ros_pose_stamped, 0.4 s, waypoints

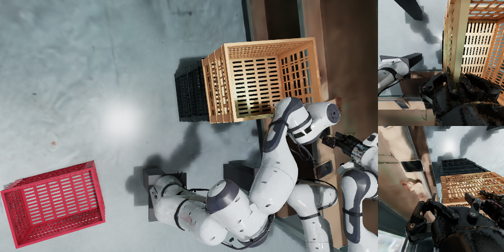R 286 -344 910, 35 3 -94, -4 100 2, 88. L 375 -133 813, 0 0 -100, 99 13 0, 15. Camera 366 614 1901, -3 -30 -95, -1 -95 30
right_pose: {position: {x: 0.2865, y: -0.3442, z: 0.9099}, orientation: {x: -0.017, y: 0.984, z: 0.012, w: 0.176}}
right_gripper: {position: 0.0878}
left_pose: {position: {x: 0.3746, y: -0.1329, z: 0.8131}, orientation: {x: -0.660, y: -0.751, z: 0.000, w: 0.000}}
left_gripper: {position: 0.0145}

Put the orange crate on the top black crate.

right_pose: {position: {x: 0.2864, y: -0.3443, z: 0.9098}, orientation: {x: -0.017, y: 0.984, z: 0.012, w: 0.176}}
left_pose: {position: {x: 0.3693, y: -0.1336, z: 0.8029}, orientation: {x: -0.659, y: -0.752, z: 0.002, w: 0.000}}
left_gripper: {position: 0.0000}
